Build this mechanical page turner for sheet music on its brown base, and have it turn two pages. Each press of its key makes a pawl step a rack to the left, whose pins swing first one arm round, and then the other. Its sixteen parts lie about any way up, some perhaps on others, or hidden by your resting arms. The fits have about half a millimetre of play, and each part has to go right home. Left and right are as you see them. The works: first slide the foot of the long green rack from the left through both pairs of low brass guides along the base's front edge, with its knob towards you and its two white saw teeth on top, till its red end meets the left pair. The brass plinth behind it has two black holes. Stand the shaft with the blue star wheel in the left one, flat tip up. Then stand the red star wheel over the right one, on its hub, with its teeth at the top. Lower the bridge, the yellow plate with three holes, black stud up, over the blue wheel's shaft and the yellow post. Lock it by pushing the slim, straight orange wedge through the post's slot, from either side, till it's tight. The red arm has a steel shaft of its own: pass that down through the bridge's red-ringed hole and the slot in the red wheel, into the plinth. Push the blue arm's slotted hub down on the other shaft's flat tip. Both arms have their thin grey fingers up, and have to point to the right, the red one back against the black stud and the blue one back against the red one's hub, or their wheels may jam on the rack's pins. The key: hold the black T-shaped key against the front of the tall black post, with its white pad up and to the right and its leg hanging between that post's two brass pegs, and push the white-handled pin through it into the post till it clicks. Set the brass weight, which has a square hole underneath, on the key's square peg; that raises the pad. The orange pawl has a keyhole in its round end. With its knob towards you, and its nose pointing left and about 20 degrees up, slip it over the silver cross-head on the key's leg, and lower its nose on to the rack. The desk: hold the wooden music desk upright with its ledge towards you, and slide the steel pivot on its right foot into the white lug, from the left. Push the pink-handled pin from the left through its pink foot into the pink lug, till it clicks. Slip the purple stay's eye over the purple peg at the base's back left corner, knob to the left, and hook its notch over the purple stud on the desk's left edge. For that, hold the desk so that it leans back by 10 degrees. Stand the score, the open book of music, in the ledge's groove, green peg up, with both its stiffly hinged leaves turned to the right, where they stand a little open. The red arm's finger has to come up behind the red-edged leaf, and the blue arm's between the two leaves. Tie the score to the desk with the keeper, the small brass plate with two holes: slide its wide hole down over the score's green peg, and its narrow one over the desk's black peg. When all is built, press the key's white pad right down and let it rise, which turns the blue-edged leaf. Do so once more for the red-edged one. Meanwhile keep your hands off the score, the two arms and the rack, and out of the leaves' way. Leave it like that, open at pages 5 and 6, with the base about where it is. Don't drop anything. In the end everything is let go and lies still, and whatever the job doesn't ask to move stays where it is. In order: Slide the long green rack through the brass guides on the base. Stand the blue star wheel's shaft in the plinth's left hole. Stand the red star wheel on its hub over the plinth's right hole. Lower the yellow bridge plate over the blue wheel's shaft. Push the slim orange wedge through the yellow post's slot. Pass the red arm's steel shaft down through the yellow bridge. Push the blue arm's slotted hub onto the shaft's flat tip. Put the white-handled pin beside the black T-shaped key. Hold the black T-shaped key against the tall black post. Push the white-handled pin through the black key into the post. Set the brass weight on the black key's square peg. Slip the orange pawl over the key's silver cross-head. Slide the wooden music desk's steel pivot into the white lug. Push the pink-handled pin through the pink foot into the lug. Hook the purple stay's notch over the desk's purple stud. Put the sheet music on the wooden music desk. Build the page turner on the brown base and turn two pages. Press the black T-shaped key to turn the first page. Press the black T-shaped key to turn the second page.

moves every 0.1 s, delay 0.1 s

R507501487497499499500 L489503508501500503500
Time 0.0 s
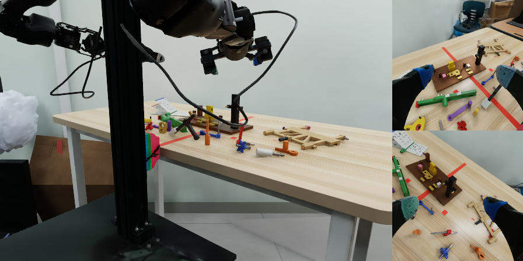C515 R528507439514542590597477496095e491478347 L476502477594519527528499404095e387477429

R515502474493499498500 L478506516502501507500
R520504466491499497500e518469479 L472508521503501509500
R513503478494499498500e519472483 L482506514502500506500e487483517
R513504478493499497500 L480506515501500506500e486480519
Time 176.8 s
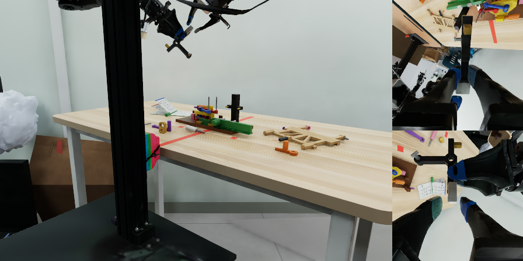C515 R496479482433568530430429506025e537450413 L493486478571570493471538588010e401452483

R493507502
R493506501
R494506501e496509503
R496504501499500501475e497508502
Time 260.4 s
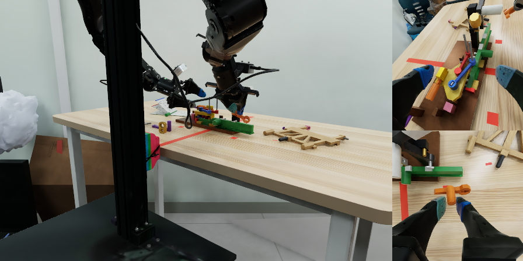C515 R529539445535579550573511432014e514485366 L507536487591530472465524410094e432482475

R490502518517504495490
R494503509509503497490e470513500
R495504508508503497490e468511501
R497503510512504496490
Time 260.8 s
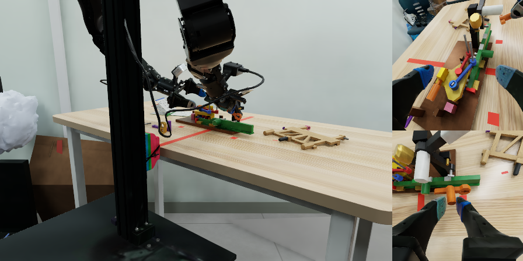C515 R526539451541567562571518432014e505489366 L507536488591530472465524410094e432482475

R495505508510503497490
R497505506509503497490
R499503507510503496490
R498504505509503497490e481505506
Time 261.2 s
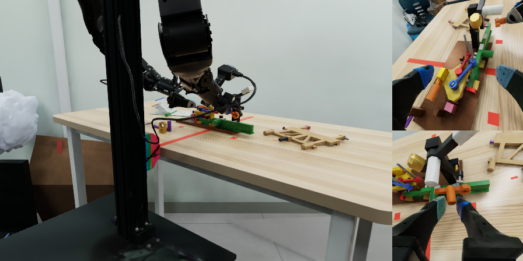C515 R524539455547553570570526433014e496492367 L507536488591530472465524410094e432482475

R499504503507502498490e484504505
R499503504510503497490
R501503505514504495490
R499505503509503497490
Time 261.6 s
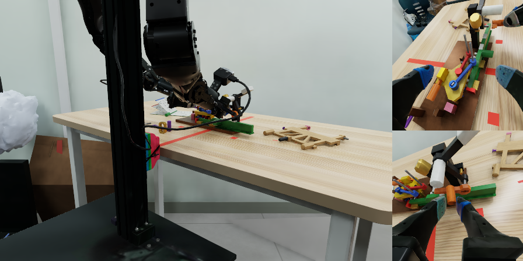C515 R523539458553536577569534436014e490494370 L507536488591530472465524410094e432482475

R501505500
R503499501
R503498502
R502499501
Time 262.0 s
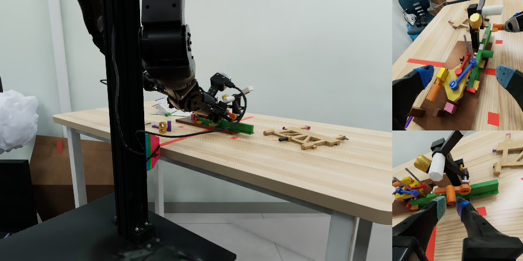C515 R523541457555535576568534435014e489494371 L507536488591530472464524410094e432482475

R502498501
R501499501
R501500501
hold
hold
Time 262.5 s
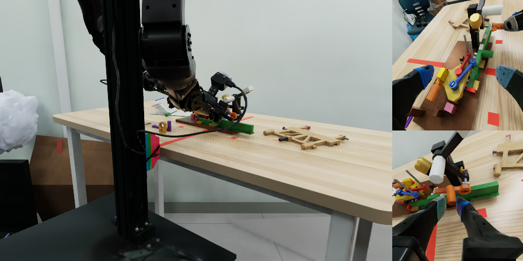C515 R523541458555534576568534435014e488494372 L507536488591530472464524410094e432482475

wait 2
R501500501498503500490
R503499503496507500490
R503499504496509500490
R504497505496509500490
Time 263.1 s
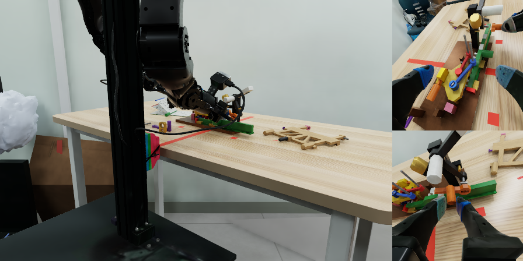C515 R524541458559537571564532430013e487495373 L508536488591530472464524410094e432482475

R503499502497505500490
R501499501
hold
hold
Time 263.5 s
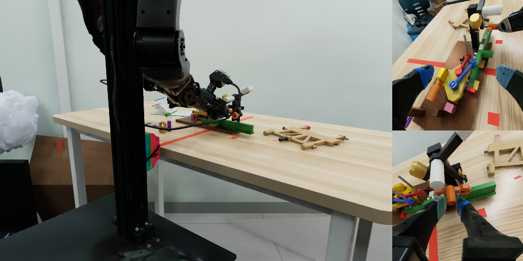C515 R524541459563540567560530426013e486495376 L508536488591530472464524410094e432482475

R502500500
R504500500
R504500501
R502502501
R501500500499500500490
R500498500
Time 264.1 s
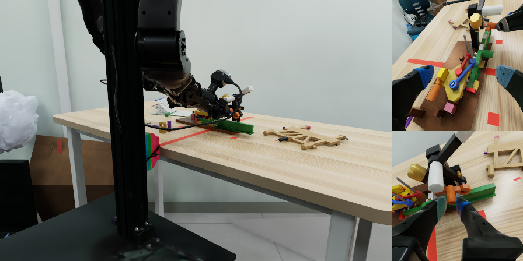C515 R525541460563540566560530425013e486496376 L508536488591530472464524410094e432482475

R500496500
R500496499
R500497501
R500498503
